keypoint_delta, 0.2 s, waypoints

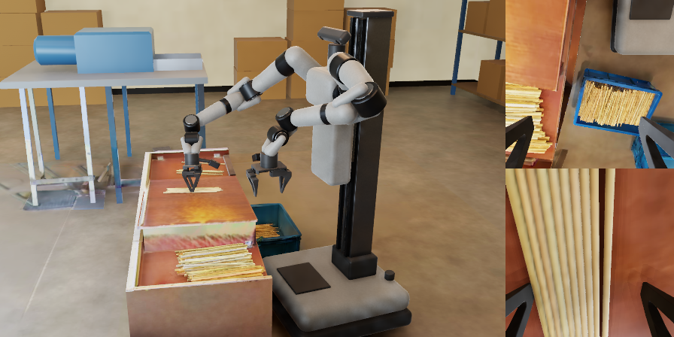R -235 798 1967, 3 97 -24, 2 -24 -97, 89. L 52 679 1640, -1 100 1, 94 0 33, 89. Camera 857, 0 34 94, 100 0 0

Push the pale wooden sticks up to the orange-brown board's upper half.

R499497495499499494500501503 L500500500496500498504500501
